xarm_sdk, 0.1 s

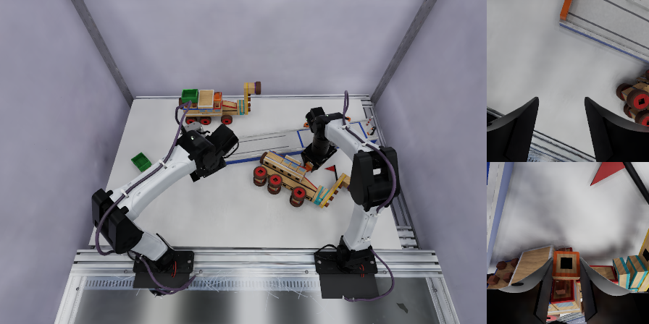R 341 -219 69, 8 -11 -99, -76 -65 1, 31. L 256 157 198, 50 27 -82, 51 -86 2, 60. Camera -173 15 960, 51 2 -86, 1 -100 -2
right.set_servo_cartesian([340.9, -218.8, 68.9, 179.2, -8.0, -49.2])
right.set_gripper_position(312)
left.set_servo_cartesian([255.6, 157.1, 197.8, 178.5, -34.7, 31.5])
left.set_gripper_position(606)

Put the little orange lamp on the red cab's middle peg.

right.set_servo_cartesian([305.3, -171.7, 103.7, 183.5, 2.8, -31.4])
right.set_gripper_position(0)
left.set_servo_cartesian([255.6, 157.1, 197.8, 178.6, -34.8, 31.5])
left.set_gripper_position(608)
